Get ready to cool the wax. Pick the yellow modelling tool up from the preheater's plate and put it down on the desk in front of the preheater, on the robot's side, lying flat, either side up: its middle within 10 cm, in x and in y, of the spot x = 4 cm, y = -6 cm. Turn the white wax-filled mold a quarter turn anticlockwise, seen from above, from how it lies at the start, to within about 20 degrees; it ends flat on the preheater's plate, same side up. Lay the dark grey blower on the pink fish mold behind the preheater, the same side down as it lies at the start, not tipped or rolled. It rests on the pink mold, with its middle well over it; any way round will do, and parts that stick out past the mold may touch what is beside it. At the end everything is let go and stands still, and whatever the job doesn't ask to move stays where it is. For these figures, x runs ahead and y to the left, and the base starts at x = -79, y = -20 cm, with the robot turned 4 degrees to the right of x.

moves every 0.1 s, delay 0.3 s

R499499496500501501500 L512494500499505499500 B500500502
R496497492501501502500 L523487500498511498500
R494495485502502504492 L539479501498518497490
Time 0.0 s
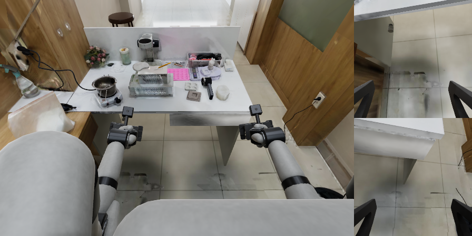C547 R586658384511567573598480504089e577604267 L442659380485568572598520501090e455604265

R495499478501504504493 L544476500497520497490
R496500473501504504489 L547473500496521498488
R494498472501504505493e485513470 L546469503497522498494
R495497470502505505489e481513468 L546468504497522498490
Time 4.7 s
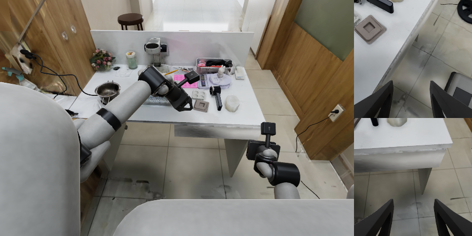C546 R577649360511558581599500486048e557615239 L510623388555579527545499410044e443577300

B519496506
B519496506
B519496506
B519496506
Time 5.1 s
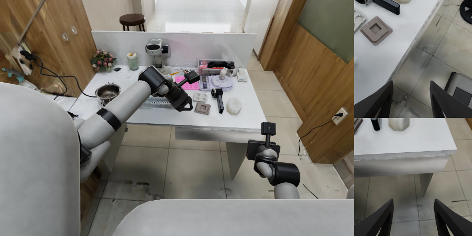C547 R583645356511558581599500487048e564611235 L516619384555579527545499411044e449574295

B519496506
B519496506
B519497505
B519497505
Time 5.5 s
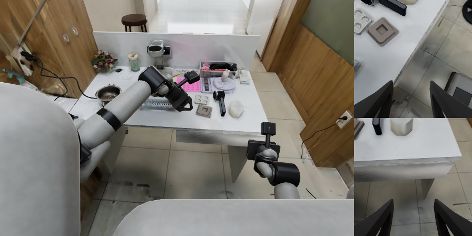C546 R579645356511558581599500487048e560611235 L512619384555579527545499411044e445573296

B519497505
B519496506
B519496506
B519496506
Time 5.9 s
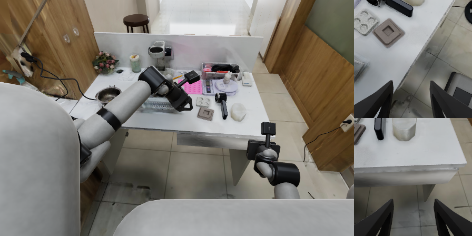C546 R578646357511558581599500486048e558612236 L510620385555579527545499411044e443574297

B520496506
B520496506
B520496506
B519496506
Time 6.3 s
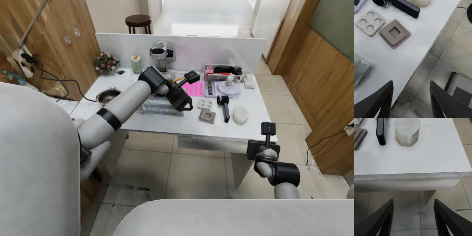C546 R574646352511558581599500486048e553612231 L507620380555579527544499410044e439575293

B519496505
B519496505
B519496506
B519496506
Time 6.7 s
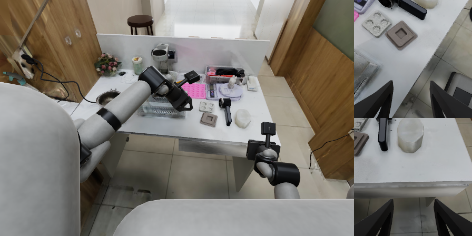C546 R577646355510558581599500487048e558612234 L510620383555579527545499411044e444574294

B519496506
B519496506
B519496505
B519496505
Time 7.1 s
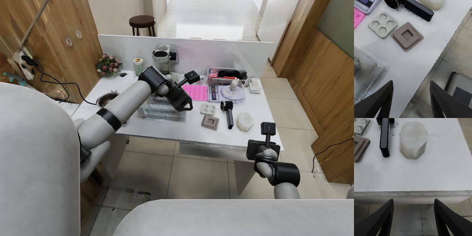C547 R576651354511558581599500486048e556617233 L509625382555579527544499410044e442579294

B519496506
B519496506
B519496506
B519496506
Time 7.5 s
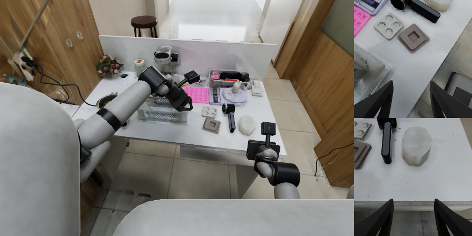C547 R578648354511558581599500487048e558614233 L510622382555579527545499411044e444576293

B520496506
B520496506
B520496505
B519496505
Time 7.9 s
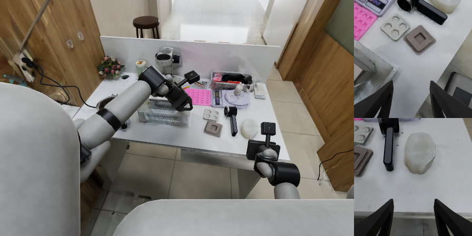C547 R580643357511558581599500487048e561609236 L512617385555579527545499411044e446571297

B519497506
B519497506
B519497506
B519497506
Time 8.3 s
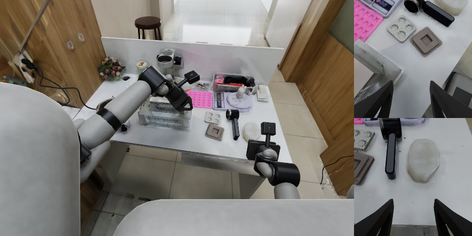C546 R580648355510558581599500488048e563614234 L513622382555579528546499411044e447576293

B519497505
B519497505
B519497506
B519497506
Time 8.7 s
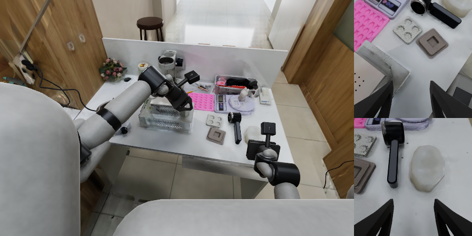C546 R580646356511558581599500487048e560612235 L512620384555579527545499411044e446575296

B519497506
B520497506
B520497506
B520497506
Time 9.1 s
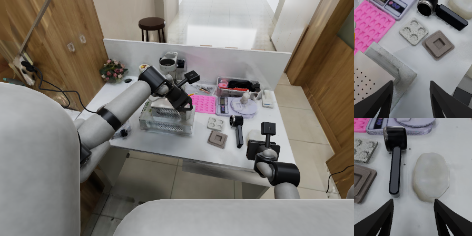C546 R578647355511558581599500486048e558613234 L511621384555579527545499410044e444576296

B520498505
B519498506
B519498506
B519498505
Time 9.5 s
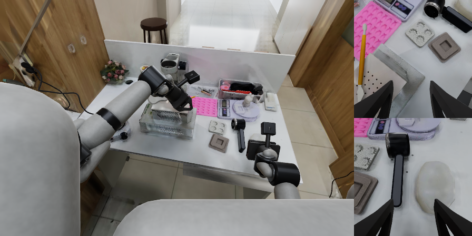C546 R577644355511558581599500487048e558610234 L510618383555579527545499411044e443573295

B519498506
B520498506
B520498506
B520498505
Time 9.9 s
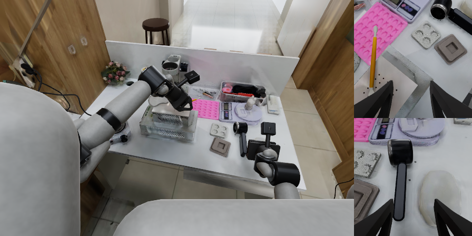C546 R578645358511558581599500487048e559611237 L510619386555579527545499411044e444573298

B520498505
B519498506
B519498506
B519498506
